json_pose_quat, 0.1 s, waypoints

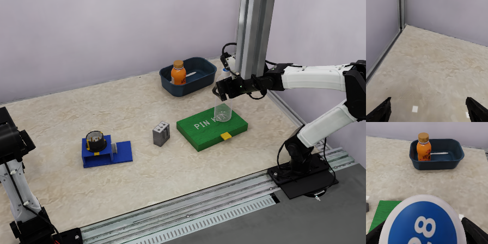R 301 -274 170, 80 18 -57, 21 -98 -1, 92. L 384 451 82, 92 -1 -40, 9 -97 24, 94. Camera -643 245 909, 72 -27 -64, -36 -93 -1
{"right": {"position": [0.301, -0.274, 0.170], "rotation": [0.052, -0.883, -0.092, -0.458], "gripper": 0.092}, "left": {"position": [0.384, 0.451, 0.082], "rotation": [0.076, 0.830, 0.106, 0.543], "gripper": 0.094}}

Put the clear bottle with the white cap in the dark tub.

{"right": {"position": [0.301, -0.272, 0.169], "rotation": [0.051, -0.882, -0.101, -0.457]}, "left": {"rotation": [0.076, 0.829, 0.106, 0.543]}}
